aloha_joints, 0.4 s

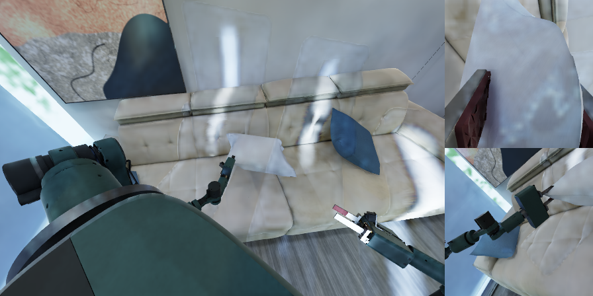R joints 140 -61 14 64 -15 53 -78, 505 -119 480, 5 100 -4, 73 -6 -68, 85. L joints -76 -109 105 -95 -74 -33 11, 573 371 313, 91 35 -21, 26 -10 96, 31. Base. Head 40 49. Camera 150 38 1015, 49 46 -74, 64 -77 -7
[-1.323, -1.901, 1.830, -1.661, -1.296, -0.574, 0.193, 0.36, 2.444, -1.065, 0.241, 1.122, -0.265, 0.920, -1.353, 0.99, 0.000, 0.000, 0.000, 0.697, 0.850]

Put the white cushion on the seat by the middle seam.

[-1.473, -1.966, 1.923, -1.469, -1.446, -0.774, 0.386, 0.00, 2.444, -1.064, 0.241, 1.122, -0.265, 0.920, -1.353, 1.00, 0.000, 0.000, 0.000, 0.698, 0.849]
